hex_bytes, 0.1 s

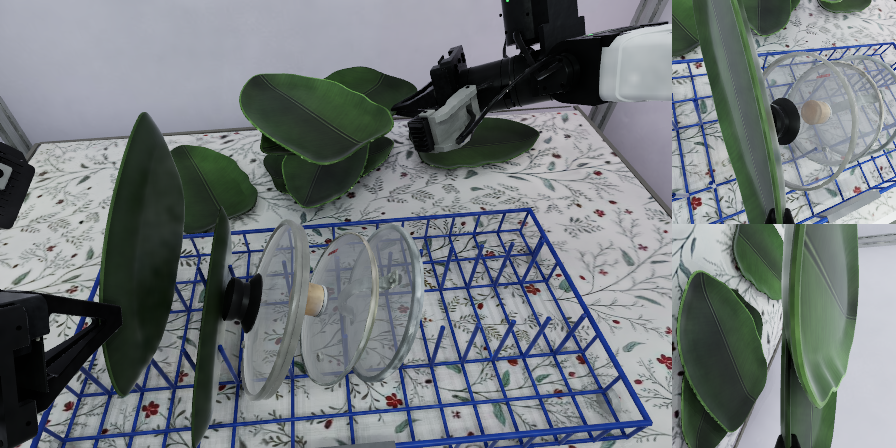R 77 305 498, -85 41 34, -34 -91 25, 2. L -168 246 147, 38 63 68, 93 -28 -26, 3. Camera 486, -3 73 69, 100 3 0

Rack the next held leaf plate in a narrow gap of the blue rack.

800800800800800800FFF8048048057F57FE7FEFFF
